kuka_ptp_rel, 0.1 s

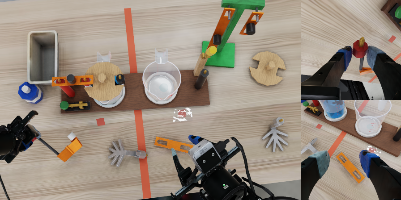R joints -43 30 -13 118 12 1 -8, 189 -95 147, 76 41 -50, 46 -89 -2, 39. L joints -8 -39 6 80 -64 30 75, 266 242 90, 15 -28 -95, 53 -79 31, 20. Camera 132 -15 817, 24 -4 -97, -15 -99 0

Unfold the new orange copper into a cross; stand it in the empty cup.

R: GRIP(37.3)
L: PTP_REL {A1 3.10, A2 0.59, A3 -0.31, A4 7.57, A5 0.48, A6 0.37, A7 -2.52}
L: GRIP(0.0)
